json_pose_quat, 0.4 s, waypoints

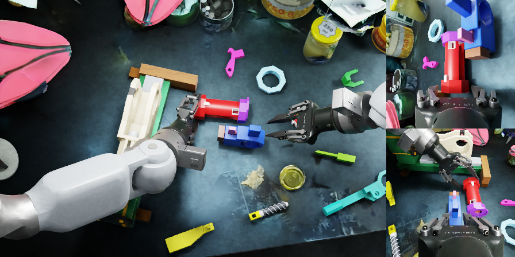R 417 -220 112, 25 67 -70, 93 -36 -1, 27. L 527 -86 35, 56 -47 -68, -66 24 -72, 70. Camera 91 33 1278, 30 -7 -95, -23 -97 0
{"right": {"position": [0.417, -0.220, 0.112], "rotation": [0.224, -0.760, -0.522, -0.316], "gripper": 0.027}, "left": {"position": [0.527, -0.086, 0.035], "rotation": [0.125, -0.483, 0.778, -0.383], "gripper": 0.070}}

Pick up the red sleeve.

{"right": {"gripper": 0.028}, "left": {"position": [0.528, -0.085, 0.034], "rotation": [0.125, -0.483, 0.777, -0.383], "gripper": 0.019}}
